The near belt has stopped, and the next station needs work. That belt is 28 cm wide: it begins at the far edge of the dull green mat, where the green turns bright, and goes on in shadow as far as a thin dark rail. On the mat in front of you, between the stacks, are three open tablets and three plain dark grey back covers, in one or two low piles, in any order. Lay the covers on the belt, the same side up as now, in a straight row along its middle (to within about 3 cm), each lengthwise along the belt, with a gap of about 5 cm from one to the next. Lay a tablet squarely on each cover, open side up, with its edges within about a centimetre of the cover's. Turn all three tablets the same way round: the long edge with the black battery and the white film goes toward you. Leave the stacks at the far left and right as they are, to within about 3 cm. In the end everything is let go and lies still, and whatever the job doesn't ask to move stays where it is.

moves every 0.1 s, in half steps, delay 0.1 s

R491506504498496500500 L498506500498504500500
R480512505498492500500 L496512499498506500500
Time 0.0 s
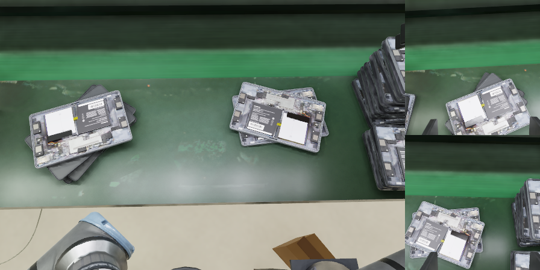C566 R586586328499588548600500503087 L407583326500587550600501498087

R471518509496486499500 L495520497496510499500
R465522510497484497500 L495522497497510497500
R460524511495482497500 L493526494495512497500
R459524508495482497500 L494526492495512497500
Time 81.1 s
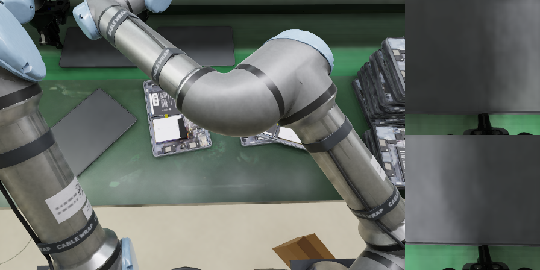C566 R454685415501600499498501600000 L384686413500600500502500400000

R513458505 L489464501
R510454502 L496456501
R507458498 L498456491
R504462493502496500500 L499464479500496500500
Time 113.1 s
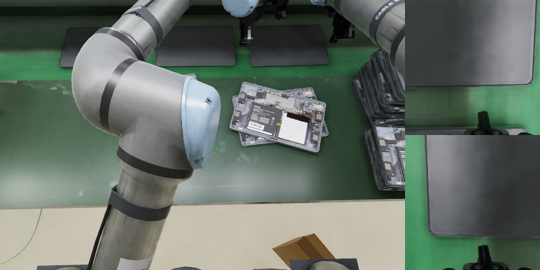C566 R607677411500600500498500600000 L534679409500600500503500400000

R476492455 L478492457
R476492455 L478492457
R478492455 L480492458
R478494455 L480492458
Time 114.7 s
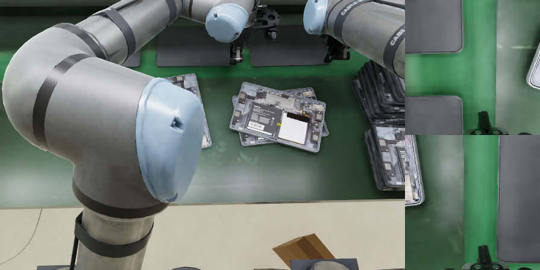C566 R598675390500600500499500600000 L525676388500600499502499400000

R485494451500502500500 L487494460500504500500
R485496451 L487494460
R485496451500504500500 L489496460
R487498451 L489496460502504499500
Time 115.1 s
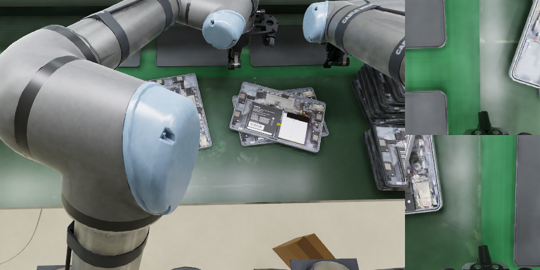C566 R596675384500600499500501600000 L523676383500600499501499400000

R488498450 L491498461
R488498450500504500500 L491498463502506499500
R490498450 L493498463
R490498450500506498500 L493498463500506500500
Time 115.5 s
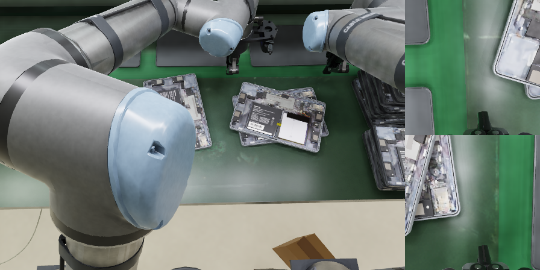C566 R595675378500600499501501600000 L522676379500600500499500400000

R490498450 L492496465
R490498450502506499500 L494496466500506500500
R492498451502506500500 L494496466500506500500
R492498451502506500500 L494498467500506500500
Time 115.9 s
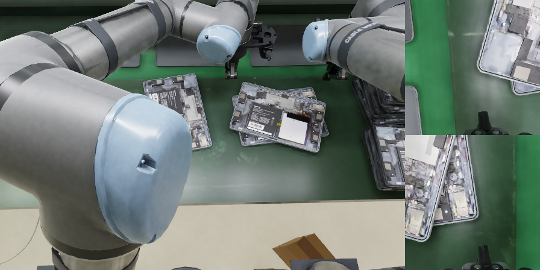C566 R594675373500600499503501600000 L521676375500600500497500400000

R492498451500506500500 L496498468500508500500
R492500451500508500500 L495498470500508500500
R492500451500508500500 L495498470500508500500
R492500451500508500500 L497498472500508500500
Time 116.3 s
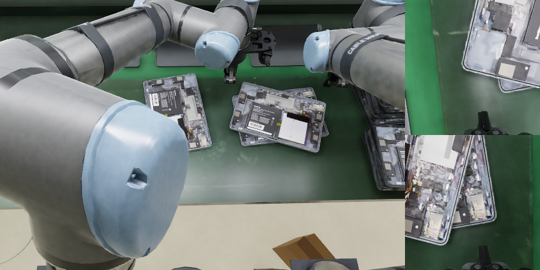C566 R593675367500600500507500600000 L520676371500600499494499400000

R494500449500508500500 L497498472500508500500
R494498449500508500500 L499498473502510499500
R494498449500508500500 L498498475502510499500
R494498449500510500500 L498498475502510499500
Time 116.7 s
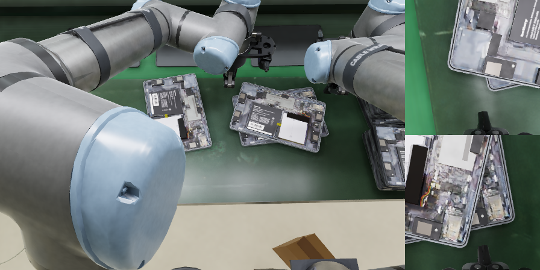C566 R592675361500600499510501599000 L520676368500600500490500400000

R494498449500510500500 L500498477500510500500
R494500449500510500500 L500498477500510500500
R494500449502510500500 L501498478500512500500
R494500449502510500500 L501498478500512500500
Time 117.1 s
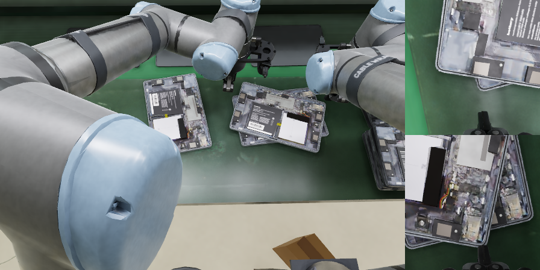C566 R592674355500600499514501599000 L519676365500600500486500401000

R494500451502512500500 L501498480500512500500
R493500453500512500500 L502498482500512500500
R495500455500512500500 L502498484500512500500
R495500462500510500500 L501498486500510500500
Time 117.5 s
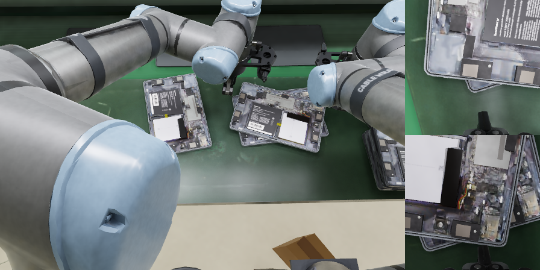C566 R591675350500600500519500598000 L519676363500600500482499402000

R497500464500508500500 L503498488500510500500
R496498466500508500500 L502498490500508500500
R496498468500508500500 L502498490500508500500
R497500470500508500500 L502498492502508499500
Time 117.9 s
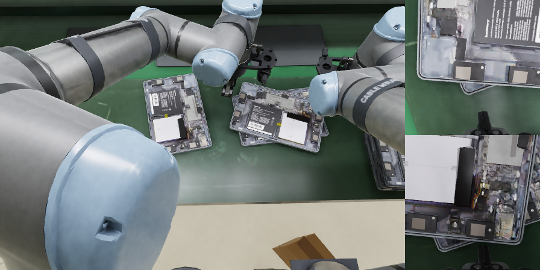C566 R591674345500600500523501597000 L520676361500600499477499403000

R497500472500506500500 L502498492502508499500
R498500477500506500500 L504498493502506499500
R497502479 L503500495500506500500
R497502481500504500500 L503500495
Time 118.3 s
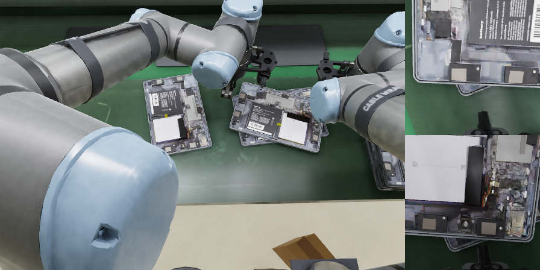C566 R590675342500600499526501597000 L520676360500600500475500403000

R498504483502504500500 L503502495500506500500
R498504485 L503504495
R498504485502504500500 L503504497
R499504487 L501504496
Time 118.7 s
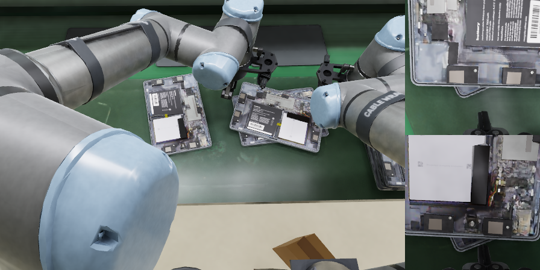C566 R590675340500600500527500596000 L520676360500600500473500404000

R499504487 L501504496500504500500
R499504489500504500500 L501504496
R499504489 L502504499
R499504489 L502504499
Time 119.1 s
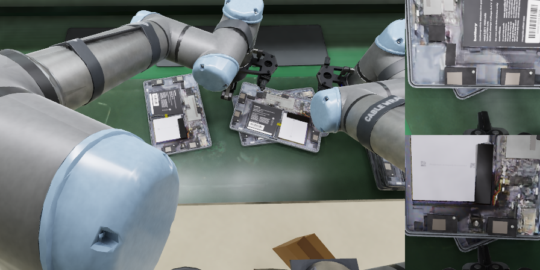C566 R590675339500600500529500596000 L520677359500600500471500404000

R499504489 L502504499
R499504489 L500504498500502500500
R498504491500502500500 L500504498
R498504491 L500506498
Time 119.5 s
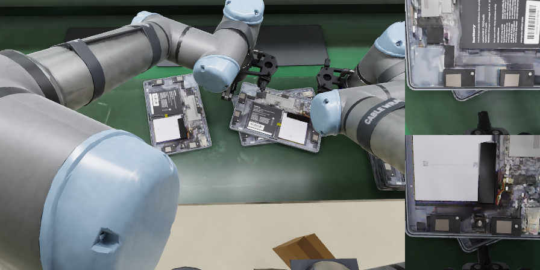C566 R590676338500600500529500596000 L521677359500600500470500405000

R498504493 L500506500
R500504494 L500506500
R500504494500502500500 L500506500500502500500
R500504494 L500506500
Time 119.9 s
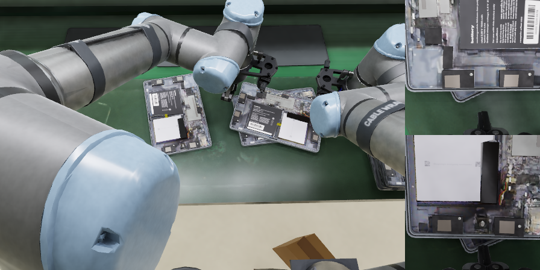C566 R590676337500600500530501595000 L521677359500600500470500405000

R500504494 L500504500
R499502496
hold
hold
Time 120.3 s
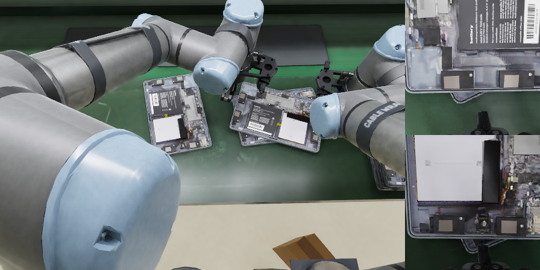C566 R590677337500600500531501595000 L521678359500600500469500405000

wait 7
R509502498 L509500498
R517506498 L516500496
R517510498 L516504496
R515512498 L513508497
R509520498 L509516498
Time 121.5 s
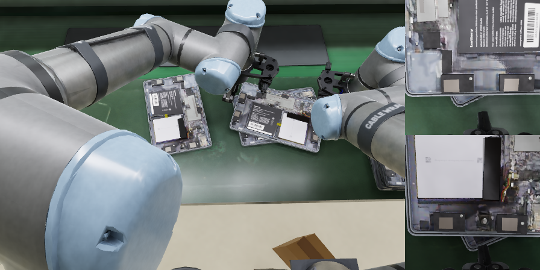C566 R591677337500600500531500595000 L522678358500600500469500405000

R506526500 L506522501
R504528499 L504526501
R502530499 L502528500
R502524499 L500524500
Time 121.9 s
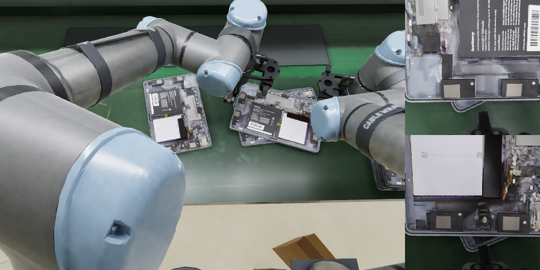C566 R591680336500600500531500595000 L523681359500600500469500405000

R500520500 L500520498
R500516500 L502516499
R498512501 L505512497
R496508501 L505508497
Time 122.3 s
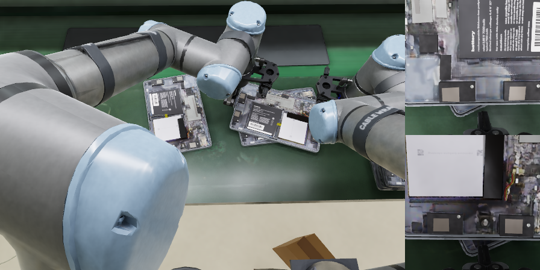C566 R591682337500600500531500595000 L523683359500600500469500405000

R496506501 L507506498
R494504500 L507504498
R494504500 L507504498
R494502500 L507502498
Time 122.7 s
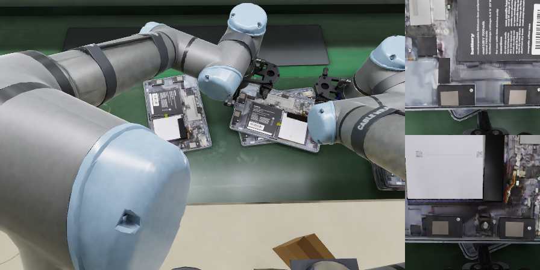C566 R591683337500600500531500595000 L523683358500600500469500405000

R493502502 L509500498
R493502502 L509500496
R495502503 L507500498
R495500503 L507500498
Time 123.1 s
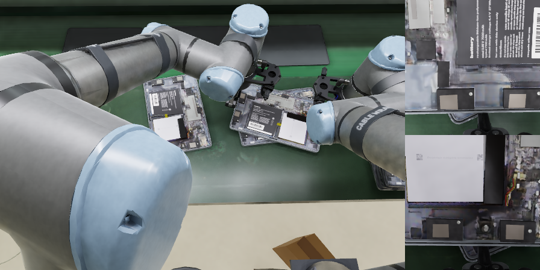C566 R590683337500600500531500595000 L524684358499600500469500405000

R495500503 L507500498
R495500503 L507500498
R495488503 L507488498
R495476503 L505476497
R495468503 L505468497
R495470505 L504468499
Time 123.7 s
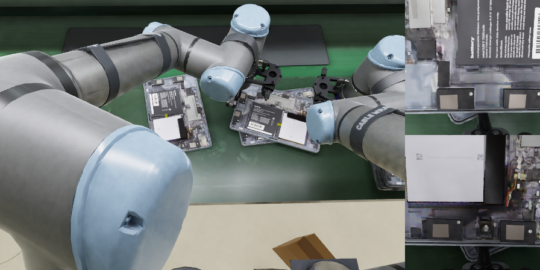C566 R590682336500600499531501595000 L524683358499600500469500405000

R495476505 L504474499
R495484505 L504482499
R495490505 L504488499
R495494505 L504490499
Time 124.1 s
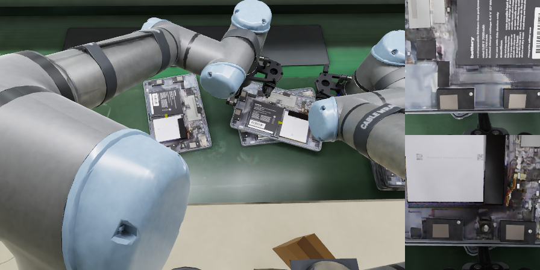C566 R590679336500600499531501595000 L524680358499600500469500405000

R495496505 L504492499
R495496505 L504492499
R495496505 L504492499
R495496505 L504494499
R495496505 L504494499
R495496505 L504494499
R495496505 L504494499
R495496505 L504494499
R495496505 L504494499
R495496505 L504494499
R496496517502498500500 L504494507500498498500
R497496530 L504496516
R496496540502494500500 L502496523500496498500
R496496549502494500500 L503498530499494498500
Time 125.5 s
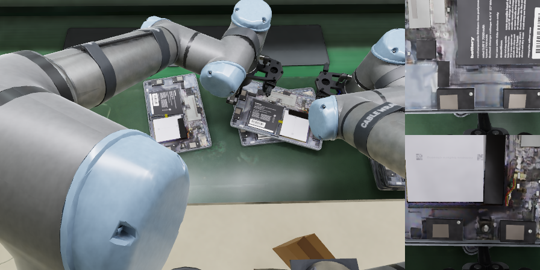C566 R591679338500600499531500595000 L524680359499600500470500405000

R498496551502494500500 L502500532499494498500
R497498553501494502500 L504498534499494498500
R497498553500494502500 L504498534
R499498553500494502500 L504498534500494498500
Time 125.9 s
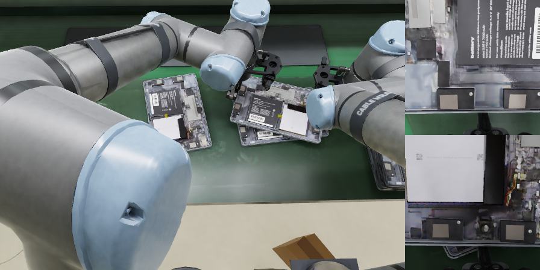C566 R591679344501600500528500596000 L524680363499600500473500404000

R497498553500494502500 L504498534
R497498553500494502500 L504498534500494498500
R497498553501494502500 L504498534
R497498553501494502500 L506498534499494498500
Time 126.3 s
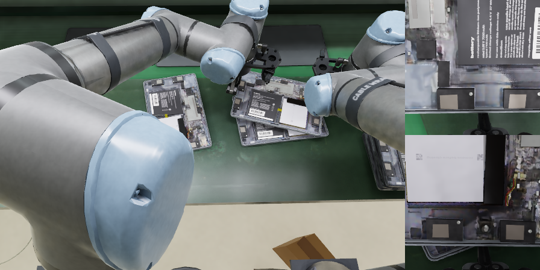C566 R591679350501600499526500597000 L524680367499600500475500403000

R499498553501494502500 L506498534
R499498553500494502500 L506498534498494500500
R499500553500494502500 L508498535
R499500553500494502500 L508498535500494498500
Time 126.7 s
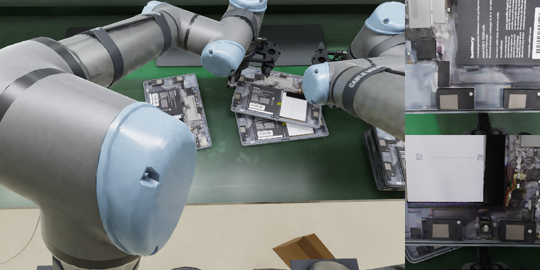C566 R592679355501600500524500597000 L524680371499600500477500403000

R499500553500494502500 L508498535
R499498553501494502500 L508498535500494498500
R499498551501494502500 L508498535
R499498551501494502500 L508498533
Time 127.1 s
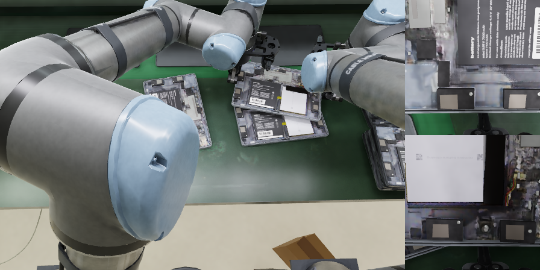C566 R592679361501600500521500598000 L524680376499600500480500402000

R499498551500494502500 L510498533499496498500
R501500552500494502500 L510498533499494498500
R501500552500494502500 L510498533500494498500
R501500552500494502500 L512498534500494498500
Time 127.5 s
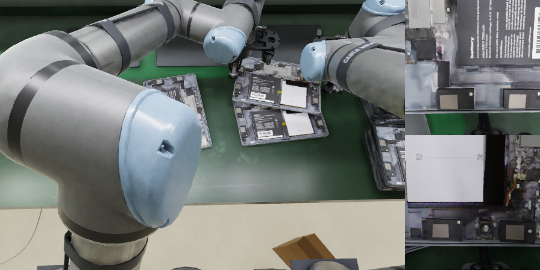C566 R593679366500600500519500598000 L525680379499600500481500402000

R501500552500494500500 L512498534
R503500552502494500500 L512498534500494498500
R503500552502494500500 L512498534
R503500552501494502500 L514498534499494498500
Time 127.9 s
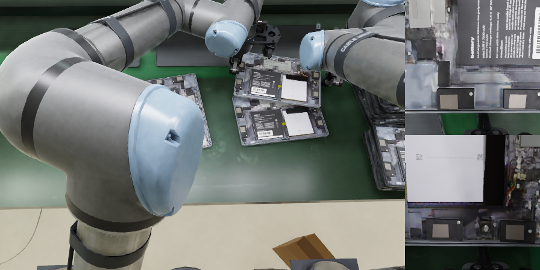C566 R594679372501600500517500599000 L525680384499600500484500401000

R503498552500492502500 L515498533
R503498552500492502500 L515498533499494498500
R504500550500494502500 L515498533
R504500550500494502500 L515498533500494498500
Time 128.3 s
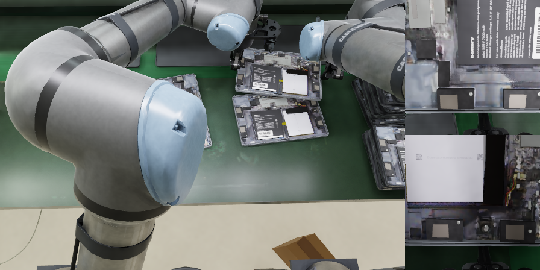C566 R595679379501600500514500599000 L526680388499600500487500401000

R504500550500494502500 L516498533
R506500551500494502500 L516498533500494498500
R506500551500494502500 L516498533
R506500551501494502500 L516496533500494498500
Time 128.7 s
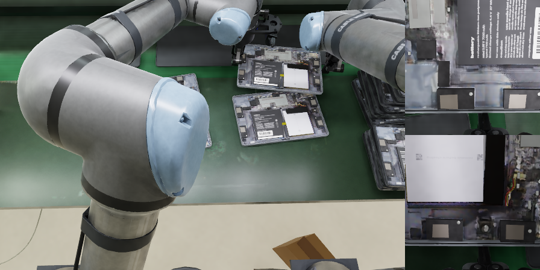C566 R597679385501600500512500599000 L528680392499600500489500401000

R506500551501494502500 L516496533
R506500551501494502500 L518496533500494498500
R506500549500494502500 L518498533
R506500549500494502500 L519498532498494500500
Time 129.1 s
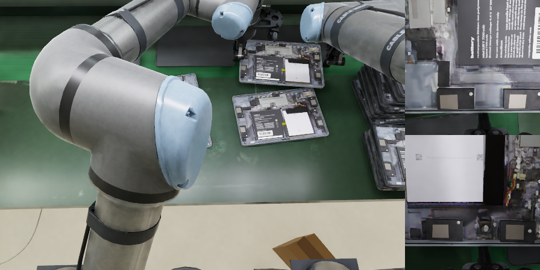C566 R599679390501600500510500600000 L529680397499600500491500400000

R506500549500494502500 L519498532
R506500549500494502500 L519498532499496498500
R506500549500492502500 L519498532500496498500
R506502549500492502500 L521498532500496498500
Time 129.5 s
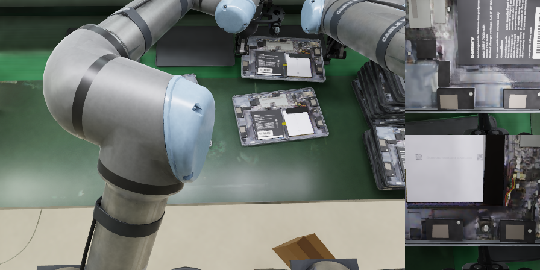C566 R600679396501600500507500600000 L531680400499600500494500400000

R508502549500492502500 L521498532500494498500
R508502549500494502500 L523496533
R508502549500494502500 L523496533500494498500
R509502548500494502500 L523496531
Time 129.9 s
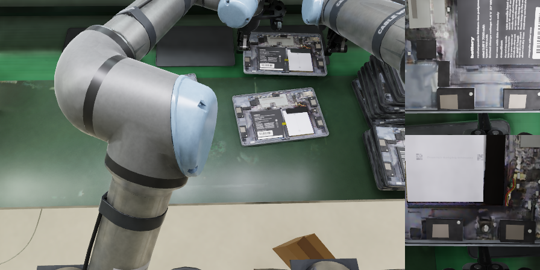C566 R602679402501600500504500600000 L532680405499600500496500400000

R509502548500494502500 L523498531500494498500
R511502546500494502500 L524498529
R509500546500494502500 L524498527
R507500537 L521498522
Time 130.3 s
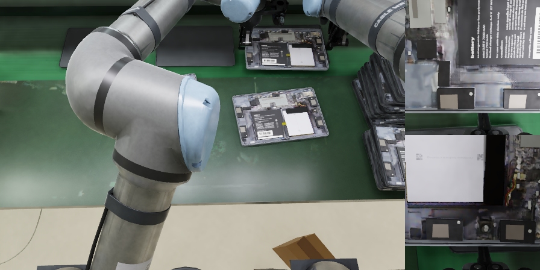C566 R604679407501600500502500600000 L534680408499600500499500400000

R506502534 L522498520500496498500
R505502530500496502500 L520498519
R505502530 L520498517
R505502530500496502500 L520498517499496498500
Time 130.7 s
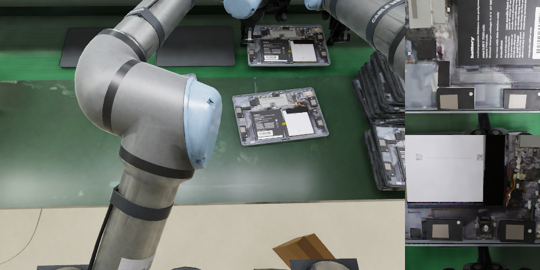C566 R606679411501600500501500600000 L536680411499600500500500400000

R504502526 L519498515
R502504525 L517498513
R502504523500496502500 L517500513
R501504521 L516500510
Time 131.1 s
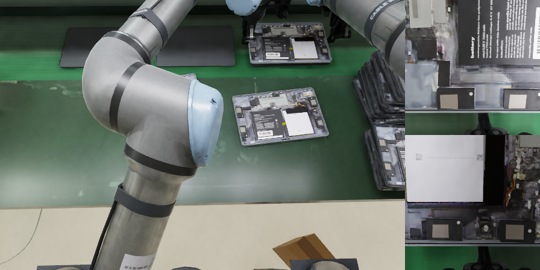C566 R607679414501600500500500600000 L537680413499600500502500400000

R501504519 L516500510500498498500
R500504518 L516500508
R500504516 L515500508
R499504514500496502500 L515500508
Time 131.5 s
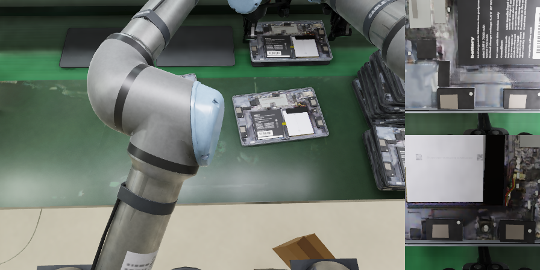C566 R608679416501600500499500600000 L538681415499600500503500400000

R499504514 L513498507
R498504510 L511498505
R496506507 L510500502
R495508505 L510502500
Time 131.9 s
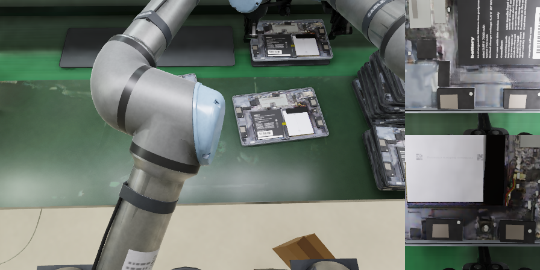C566 R608679418501600500498500600000 L539681416499600500503500400000

R493510502 L509504498
R493510502 L509506498
R491510502 L509506498
R491510502 L509506498
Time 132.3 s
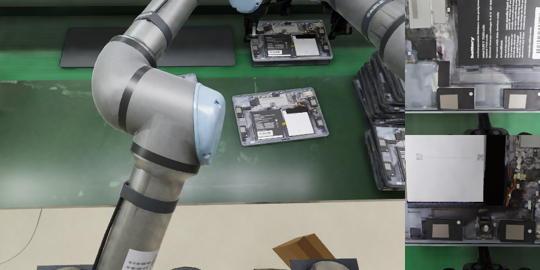C566 R609680418501600500497500600000 L539681416499600500503500400000

R491510502 L507508498
R492512500 L507508498
R492512500 L507508498
R492514500 L507508498
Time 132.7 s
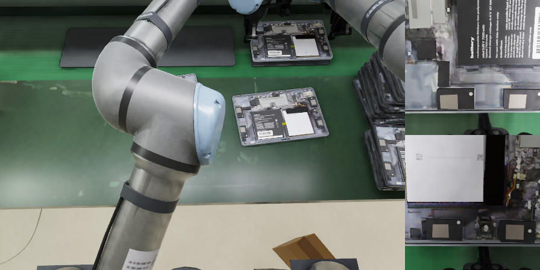C566 R609681418501600500497500600000 L539682416499600500503500400000

R492514500 L507508498
R492512500 L507508498
R492510500 L507506498
R492508500 L507504498
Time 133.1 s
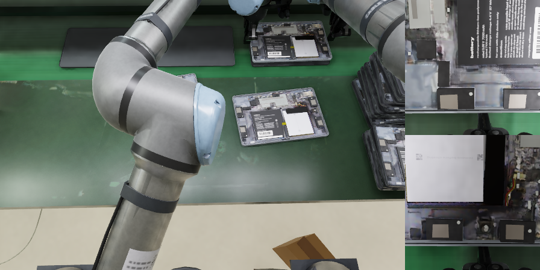C566 R609682418501600500497500600000 L539683416499600500503500400000

R492506500 L507502498
R492506500 L507500498
R492504500 L507500498
R492504500 L507500498
R492504500 L507500498
R492504500 L507500498
R492504500 L507500498
R492504500 L507500498
R492504500 L507500498
R492504500 L507500498
R492504500 L507500498
R502502499 L496498499
R515498500 L485496500
R515486500 L485484500
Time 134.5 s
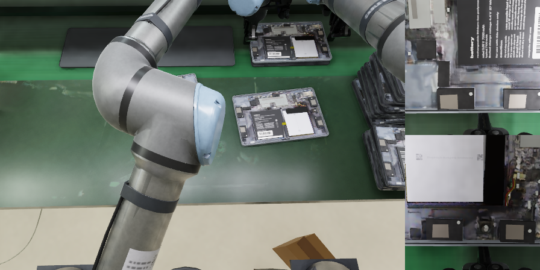C566 R609682418500600500497500600000 L539684416499600500503500400000

R515476500 L485468500
R513466499 L487458503
R508458500 L489452503
R500458492 L488458491
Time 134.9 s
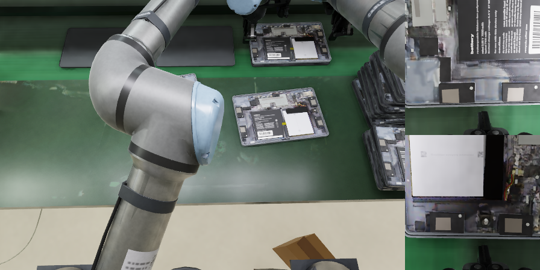C566 R610680418500600499497501600000 L538682416500600500502500400000

R492466484 L484460483
R487474476 L482468475500498500500
R483484469 L477480467
R480490464 L476486463
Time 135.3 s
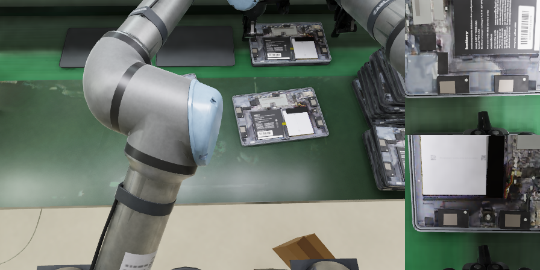C566 R609676416500600499497501600000 L536677413500600500503500400000

R480494464502498500500 L475490461
R479496462 L475492459
R479498462 L473494458500496500500
R479498462 L475494459
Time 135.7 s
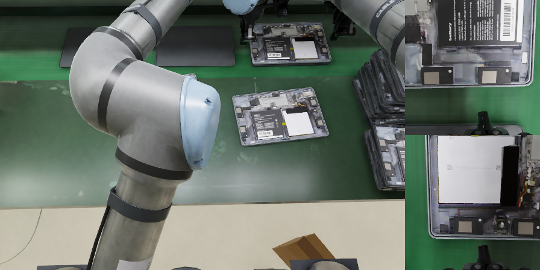C566 R607675412500600500496500600000 L534677408500600500503500400000

R479498460500498500500 L476494457
R481498460 L476494457
R481498460 L476494457
R481500460500498500500 L476494455
